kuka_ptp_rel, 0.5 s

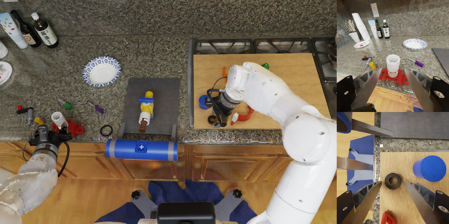R joints 44 -70 -67 -81 80 12 56, 484 -128 73, 2 26 -97, 100 -4 1, 55. L joints 89 56 -41 -126 -129 -26 1, 446 507 139, 86 21 -47, 19 -98 -10, 59. Camera -12 0 1031, 49 6 -87, 0 -100 -7

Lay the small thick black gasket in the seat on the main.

R: PTP_REL {A1 0.00, A2 0.05, A3 0.04, A4 -0.06, A5 0.01, A6 0.10, A7 0.01}
R: GRIP(52.3)
L: GRIP(58.9)
